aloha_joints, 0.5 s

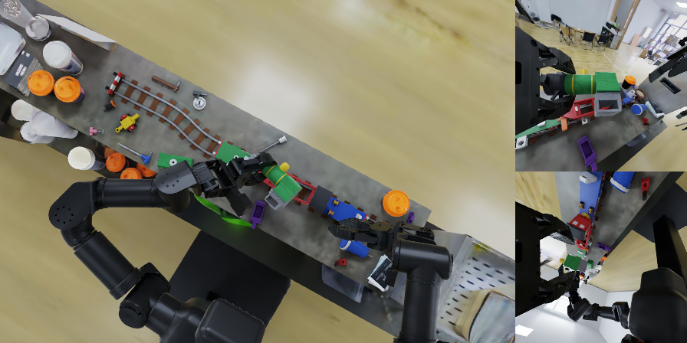R joints -130 -35 128 -68 74 -70 -72, 450 -119 264, -25 79 -56, -46 41 79, 69. L joints 53 110 65 -131 37 30 -29, 499 120 202, 53 -54 -66, -75 7 -66, 52. Camera 389 102 1438, 6 4 -100, 52 -85 0
[0.924, 1.921, 1.129, -2.287, 0.654, 0.516, -0.500, 0.55, -2.263, -0.615, 2.230, -1.180, 1.292, -1.229, -1.257, 0.72]

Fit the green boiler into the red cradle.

[1.039, 2.084, 1.239, -2.472, 0.733, 0.616, -0.198, 0.11, -2.229, -0.598, 2.201, -1.232, 1.105, -1.205, -1.052, 0.74]
